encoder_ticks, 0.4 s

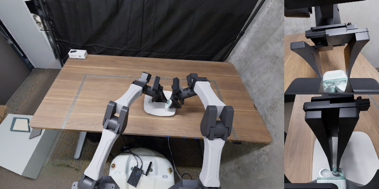R joints 1 134 118 -66 -47 -77, 474 -143 84, 8 73 -68, 99 -13 -2, 58. L joints -22 153 137 -36 72 56, 488 -105 89, -18 -95 -24, -98 20 -8, 9. Camera -54 44 826, 62 0 -78, 4 -100 3
2065,3568,3389,1299,1514,1172,58,1802,3791,3603,1633,2872,2688,9

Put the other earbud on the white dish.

2041,3565,3389,1300,1522,1176,48,1803,3790,3607,1630,2899,2683,4
